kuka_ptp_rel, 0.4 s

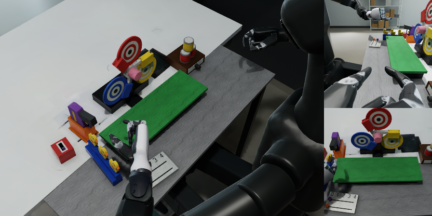R joints -8 -68 15 3 58 -6 31, 373 -317 193, -4 98 -18, 100 4 0, 22, tips 12 99 168, 13 140 185, -2 93 119, -22 96 123, -41 100 123. L joints -37 72 -66 -27 121 25 -6, 438 241 192, 95 14 -28, 16 -99 6, 50, tips 30 97 166, 32 168 174, 30 105 106, 50 108 102, 68 113 99. Camera -67 579 1036, 43 -45 -78, -72 -70 0

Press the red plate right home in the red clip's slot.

R: PTP_REL {A1 0.49, A2 1.23, A3 -2.50, A4 0.05, A5 -1.35, A6 0.99, A7 0.69}
R: GRIP(28.0)
L: PTP_REL {A1 15.09, A2 3.78, A3 16.37, A4 1.44, A5 -2.31, A6 0.01, A7 11.25}
L: GRIP(56.2)
